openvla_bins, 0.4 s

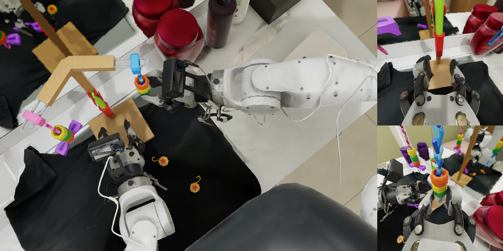R -93 -78 776, -97 -1 22, 6 -97 22, 29. L -175 9 867, -36 -81 46, 92 -38 5, 43. Camera 980, 0 -21 -98

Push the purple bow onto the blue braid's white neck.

128 128 128 128 128 128 0 135 186 155 85 139 201 94
